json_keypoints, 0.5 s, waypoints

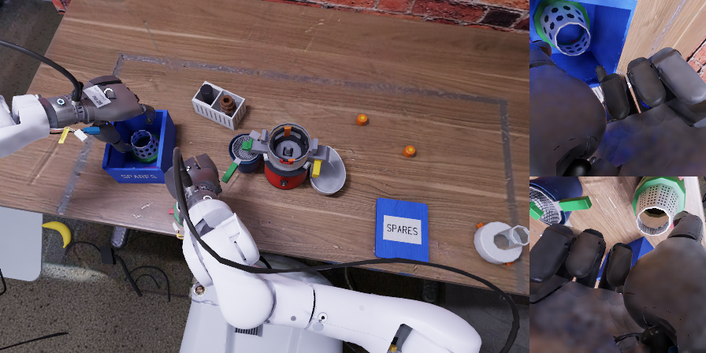R 379 188 111, 0 1 -100, -96 -27 0, 70, tips -60 -124 233, -59 -205 234, -20 -138 138, 3 -141 131, 16 -149 122. L 512 347 101, 7 16 -98, 94 -34 1, 61, tips -77 136 214, -77 208 215, -36 150 119, -14 155 117, 2 161 108. Camera 187 0 810, 36 6 -93, 17 -99 0
{"right": {"points": [378.7, 186.8, 231.2, 422.1, 199.9, 111.4, 335.9, 175.3, 111.0], "thumb": [-59.7, -124.2, 233.4], "index": [-59.1, -205.0, 234.5], "middle": [-20.3, -137.9, 137.8], "ring": [2.9, -141.1, 131.1], "little": [16.3, -148.9, 122.2]}, "left": {"points": [503.8, 328.2, 219.1, 550.7, 333.3, 101.5, 474.1, 360.9, 100.3], "thumb": [-77.3, 136.0, 214.5], "index": [-76.7, 207.7, 215.0], "middle": [-36.4, 150.0, 118.7], "ring": [-14.3, 155.4, 116.9], "little": [2.1, 160.6, 108.4]}}

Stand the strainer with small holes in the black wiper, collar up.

{"right": {"points": [378.3, 187.5, 183.3, 423.3, 200.6, 63.5, 333.9, 176.0, 63.0], "thumb": [-59.6, -124.5, 233.4], "index": [-58.9, -204.5, 234.5], "ring": [3.0, -141.0, 131.2]}, "left": {"points": [503.9, 328.3, 219.3, 552.3, 333.2, 101.8, 473.0, 361.6, 100.5], "index": [-76.4, 207.0, 215.0]}}
